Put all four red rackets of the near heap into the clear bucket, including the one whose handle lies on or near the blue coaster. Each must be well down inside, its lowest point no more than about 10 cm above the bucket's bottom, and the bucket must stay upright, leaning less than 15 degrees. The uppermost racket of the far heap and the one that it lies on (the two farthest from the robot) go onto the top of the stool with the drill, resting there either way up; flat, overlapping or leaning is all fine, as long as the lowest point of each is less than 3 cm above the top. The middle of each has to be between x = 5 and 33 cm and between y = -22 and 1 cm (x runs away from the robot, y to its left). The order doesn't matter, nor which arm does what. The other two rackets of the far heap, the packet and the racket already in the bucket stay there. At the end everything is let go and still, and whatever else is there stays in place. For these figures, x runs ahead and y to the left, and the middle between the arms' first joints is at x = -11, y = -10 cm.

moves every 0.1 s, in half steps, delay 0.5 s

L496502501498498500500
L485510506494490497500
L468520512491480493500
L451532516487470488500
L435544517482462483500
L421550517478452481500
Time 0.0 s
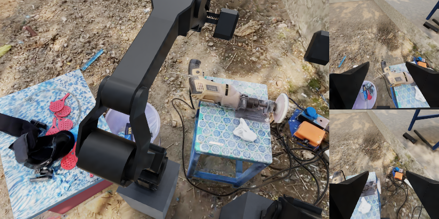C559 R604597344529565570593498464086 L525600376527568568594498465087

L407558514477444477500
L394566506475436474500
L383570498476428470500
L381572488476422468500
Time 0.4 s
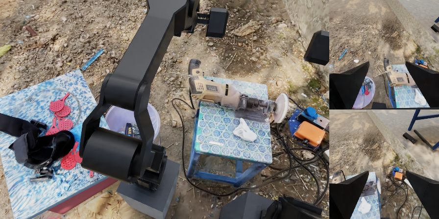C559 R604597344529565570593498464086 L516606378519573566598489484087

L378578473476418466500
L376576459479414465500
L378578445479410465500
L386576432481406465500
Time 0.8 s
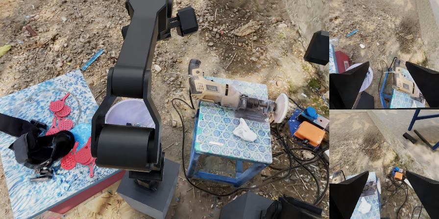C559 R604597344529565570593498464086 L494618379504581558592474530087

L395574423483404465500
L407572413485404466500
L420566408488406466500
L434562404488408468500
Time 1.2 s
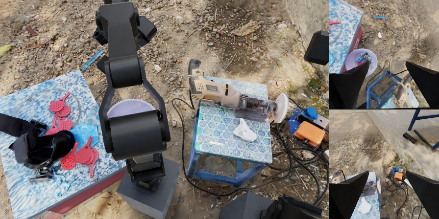C559 R604597344529565570593498464086 L473632372494589545557466575087

L449558404490410470500
L462554408490416472500
L473546414491420475500
L483540421493428479500
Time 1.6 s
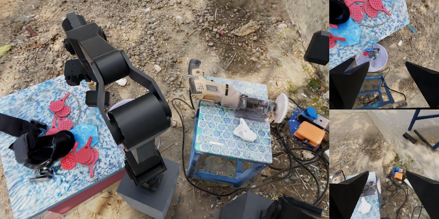C559 R604597344529565570593498464086 L451648353491596526480473594087

L489534430495438481500
L496528443494448483500
L500520456496456487500
L502516468497468490500
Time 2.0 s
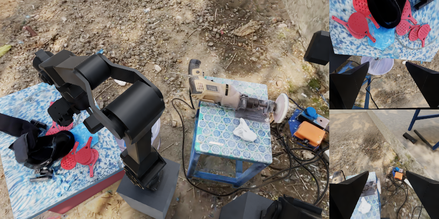C559 R604597344529565570593498464086 L443658334497599514426489566087

L501510480499482494500
L499504494500494498500
L500500498
hold
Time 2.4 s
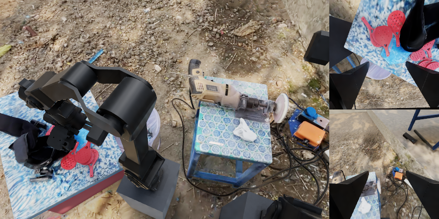C559 R604597344529565570593498464086 L442664322504599510406500533087

hold
hold
L497510504502494500460
L495520505504488503460
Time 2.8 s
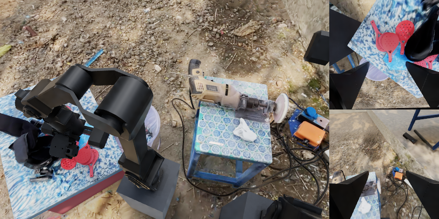C559 R604597344529565570593498464086 L443665320506599510403503526087

L495522505506484503460
L495520503506486501477
L497518504504490501500
L495516503504490501500
L495514503502490500500
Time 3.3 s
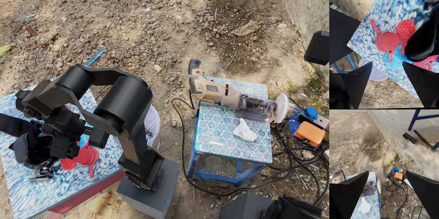C559 R604597344529565570593498464086 L442667321505599511403502522050

L497514504502490500500
L498512502502492500500
L498512502504494501500
L496510501504494503500
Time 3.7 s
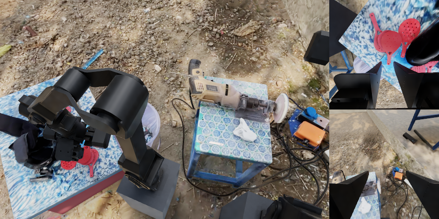C559 R604597344529565570593498464086 L442670321503599514401501514026

L498510502502494502500
L498508502500492500500
L498508502502494500500
L500506502
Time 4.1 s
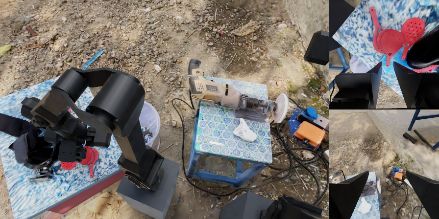C559 R604597344529565570593498464086 L441672322502599516400500509026

L500508500
L498508500
L498510502
L498510502
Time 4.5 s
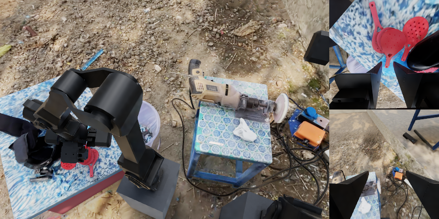C559 R604597344529565570593498464086 L441674322500598517400499503026

L500510500
L500508500
L500506500
hold
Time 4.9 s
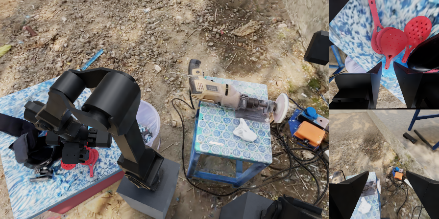C559 R604597344529565570593498464086 L441676322500598518400499503026

hold
hold
hold
L500500500500498500474
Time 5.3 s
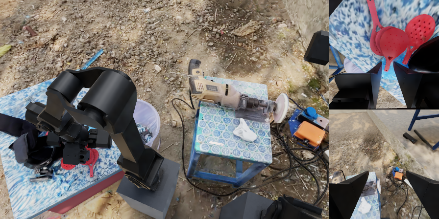C559 R604597344529565570593498464086 L440677322500598518400499503026

L500500500500498500474
L500500502500500500489
L498500500500500500493
L500500500500500500493
L500500500500500500493
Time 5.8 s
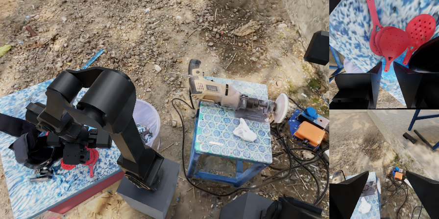C559 R604597344529565570593498464086 L440678322499598518400499503012

L500488500
L500476500
L498452500
L498434500
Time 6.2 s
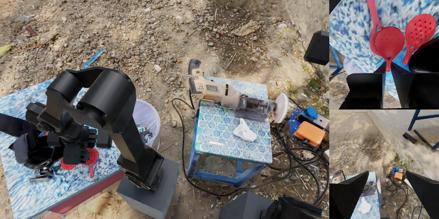C559 R604597344529565570593498464086 L440678322500598518400499503008

L521420527499512508493
L544416550496526518493
L559422571497532522493
L561432573499530522493
L564436575501530522493
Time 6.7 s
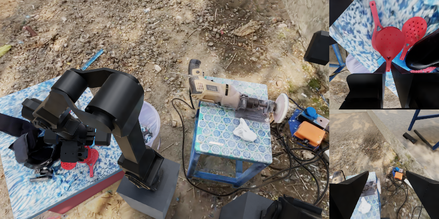C559 R604597344529565570593498464086 L440671323500598518400499503008

L564436577503532525493
L538462546502518514493
L512486516501506504493
hold
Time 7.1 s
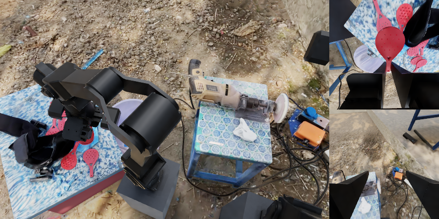C559 R604597344529565570593498464086 L450654335491598517404487523008

hold
hold
hold
L500502502
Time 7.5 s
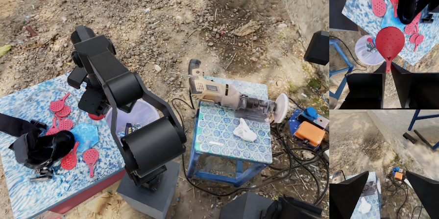C559 R604597344529565570593498464086 L457647344482597518409477535008

L499512508500502502493
L497520520501504504493
L498532528503508505493
L499540536503510506493
L503548541505512509493
L506556545505514511493
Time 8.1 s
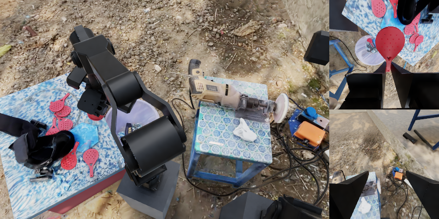C559 R604597344529565570593498464086 L457647345482597519410476536008

L510562544505516511493
L514564542507516511493
L519564541507516511493
L523564535507516511493
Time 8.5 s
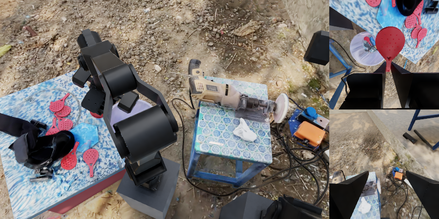C559 R604597344529565570593498464086 L458655352479595523414472542008

L528562530507518511493
L531560522509518511493
L532554516509516509493
L533550511509516509493
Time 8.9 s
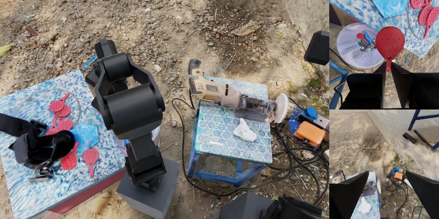C559 R604597344529565570593498464086 L460668360475593529421464550008

L531542506507514509493
L528536500507512509493
L527530498507512507493
L523524495505510505493
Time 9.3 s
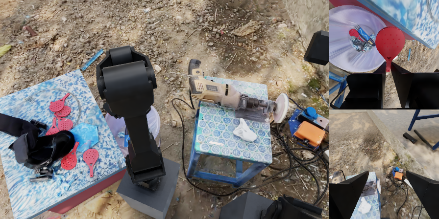C559 R604597344529565570593498464086 L466680365473589537431455557008

L519518496505508505493
L513514496503506505493
L508506497
L502502498
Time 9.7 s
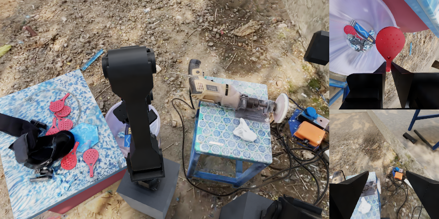C559 R604597344529565570593498464086 L472687365472585544439448561008

hold
hold
hold
hold
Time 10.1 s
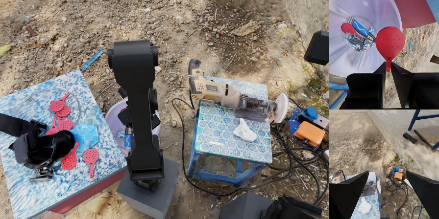C559 R604597344529565570593498464086 L474690365471583548444445562008

L498504502
L493514509499502504493
L486528516499504508493
L478540525499506510493
L472554526498506512493
L467566520498504516493
L466574513498506518493
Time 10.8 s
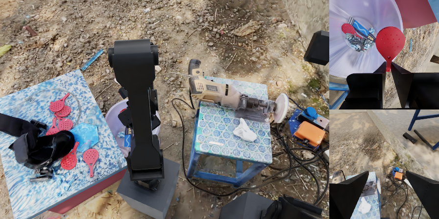C559 R604597344529565570593498464086 L474691365471583547444445562008

L467580506496506516493
L470580496496506516493
L473574488496504516493
L478564483496502514493
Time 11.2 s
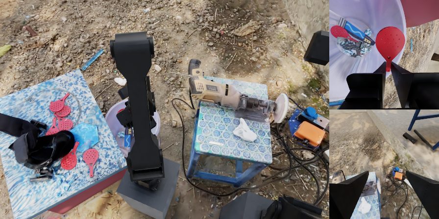C559 R604597344529565570593498464086 L469702369466581547451442565008

L484548486499502510493
L491530489
L497512495
hold
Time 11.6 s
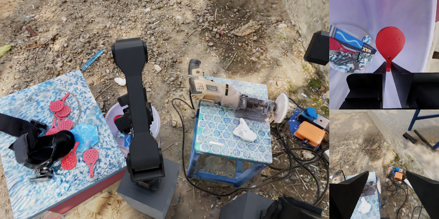C559 R604597344529565570593498464086 L463718368459578547461439569008

hold
hold
hold
L500512500
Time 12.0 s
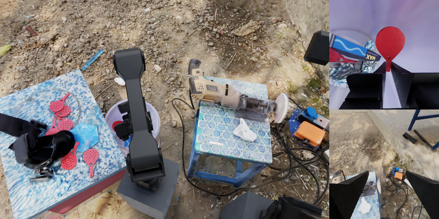C559 R604597344529565570593498464086 L460724366456577547464437569008

L500524500
L498530500
L498528502
L498528502
L498530502
L498530502
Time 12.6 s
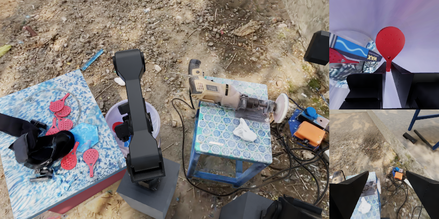C559 R604597344529565570593498464086 L460727366456577547464438569008

L498530500
L500518500498500500517
L500506500498500500517
L500500500500500500515
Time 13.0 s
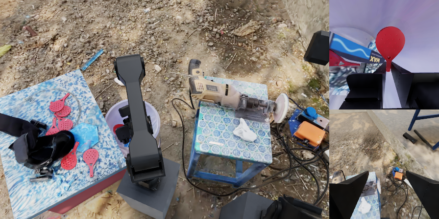C559 R604597344529565570593498464086 L460733366456577547464437569008

hold
hold
hold
hold
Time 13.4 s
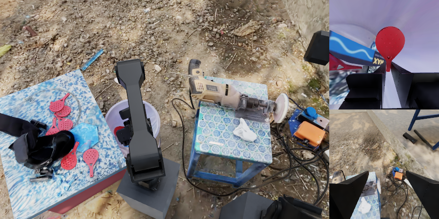C559 R604597344529565570593498464086 L460737366457577546464438570027

hold
L500486500
L502472498
L505442497
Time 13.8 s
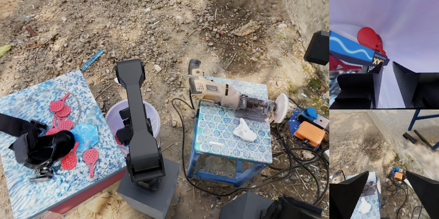C559 R604597344529565570593498464086 L460736366456577547464438569022

L506420497
L509400495
L511388495
L511382493500500500540
L509382495500500500540
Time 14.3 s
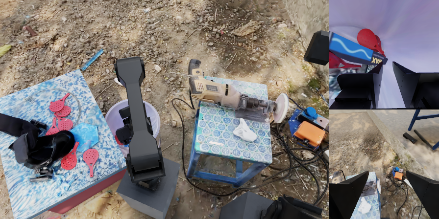C559 R604597344529565570593498464086 L460730366456577547464438570022

L499386480493488495526
L489388464486476488500
L480400443480470483500
L473406432482470483500
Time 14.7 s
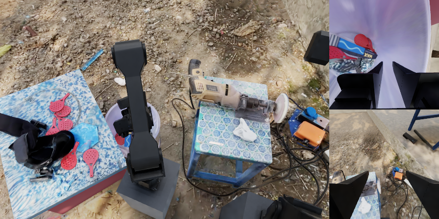C559 R604597344529565570593498464086 L462709366456577547464438569037

L466418421484470484500
L464428412484468484500
L479460447491480489500
L494486483499494496500
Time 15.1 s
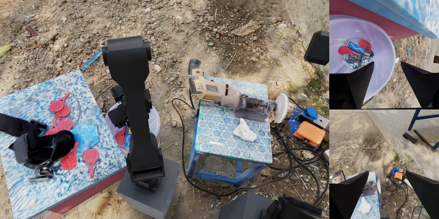C559 R604597344529565570593498464086 L461686359456583534451446569063

hold
hold
hold
hold
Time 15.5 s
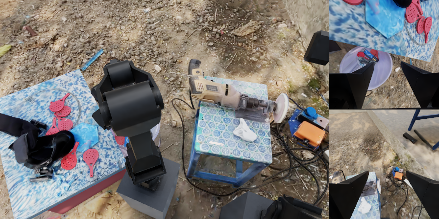C559 R604597344529565570593498464086 L455673344460590516433459562063

L495502493498496498500
L479504475493486493500
L461508448486472486500
L450508424483460477500
L452506409484452470500
L461502400485448466500
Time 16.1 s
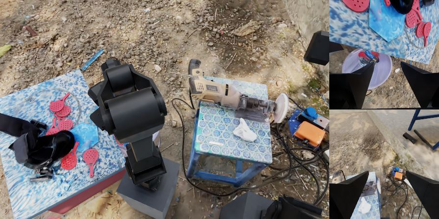C559 R604597344529565570593498464086 L455672344460590517433459562063

L473498401488448466500
L484496411492452469500
L491494432495462475500
L497496459498476486500
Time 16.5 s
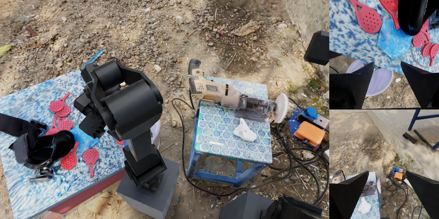C559 R604597344529565570593498464086 L446674331472596499414476545063

L500498484499490494500
hold
hold
hold
